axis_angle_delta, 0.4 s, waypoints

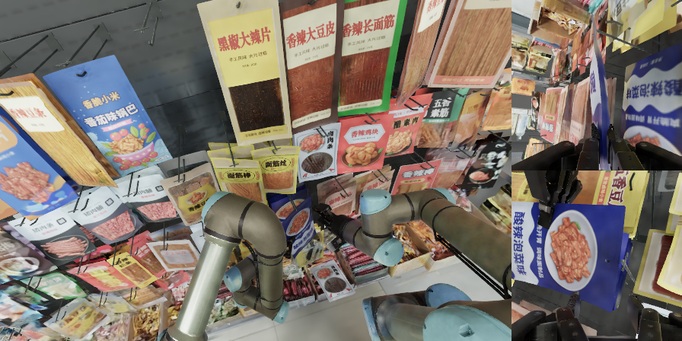R 400 -129 985, 85 29 -44, 36 29 89, 55. L 428 -23 830, 44 -86 -26, 87 48 -10, 9. Camera -123 92 1800, 71 -5 -70, -24 -96 -17

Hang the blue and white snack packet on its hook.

right position: 0.0 0.0 0.0; gripper: 5.4
left position: 1.5 0.2 -0.3; rotation: -0.59 0.38 0.71 0.5; gripper: 0.0
